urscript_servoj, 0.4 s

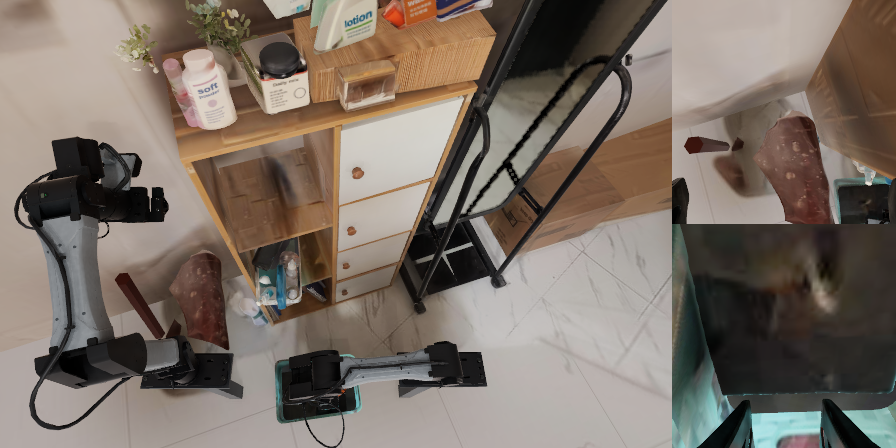R joints 94 188 87 8 0 -2, -18 -30 144, 1 -6 -100, 100 10 0, 35. L joints 13 77 99 -83 5 10, 280 359 864, 48 2 -88, 3 -100 0, 98. Camera -138 -42 1548, 48 -1 -88, -1 -100 1
servoj([1.6377, 3.2800, 1.5203, 0.1313, 0.0065, -0.0316]) # right
rq_move(165) # right
servoj([0.2295, 1.3499, 1.7200, -1.4476, 0.0946, 0.1781]) # left
rq_move(0) # left

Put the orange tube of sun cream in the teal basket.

servoj([1.6506, 3.5416, 1.8600, -0.0447, -0.0141, -0.0568]) # right
rq_move(178) # right
